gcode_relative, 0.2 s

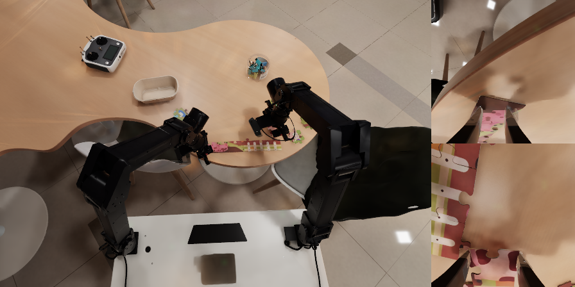R 390 -236 30, 0 0 -100, 97 25 0, 46. L 327 22 15, 11 -33 -94, 95 33 0, 23. Camera 11 -4 805, 39 -1 -92, -4 -100 -1

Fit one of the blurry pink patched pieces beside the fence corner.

T1 G91 G1 X-3.0 Y1.3 Z-1.8 A-0.3 B0.0 C-7.1 S40.2
T2 G91 G1 X0.0 Y0.0 Z0.0 A0.0 B0.0 C0.0 S22.3
